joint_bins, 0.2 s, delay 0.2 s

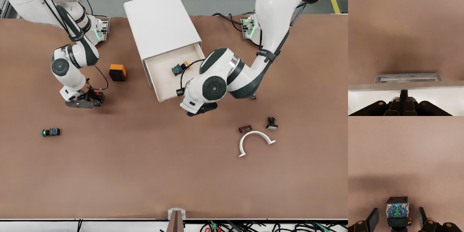R joints 0 14 12 -149 -4 162 20, 414 -431 31, -2 1 -100, -9 -100 -1, 68. L joints -22 35 -20 -81 -13 100 -54, 450 59 234, -45 -17 -88, 31 -95 2, 0. Camera 877 14 1062, -34 -2 -94, 0 100 -2

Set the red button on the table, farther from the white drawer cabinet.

128 128 128 128 129 128 128 194 128 129 129 130 129 128 129 0
